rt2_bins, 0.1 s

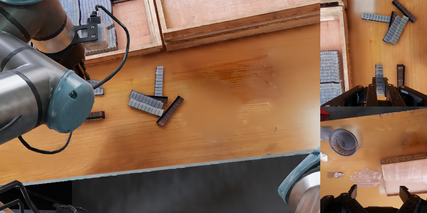R 374 -361 412, 48 1 -88, -2 100 0, 88. L 351 247 58, 0 0 -100, -99 -13 0, 17. Camera 7 5 713, 39 10 -91, 4 -100 -9

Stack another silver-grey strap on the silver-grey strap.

0 128 128 128 128 128 128 0 128 128 128 128 128 128 236
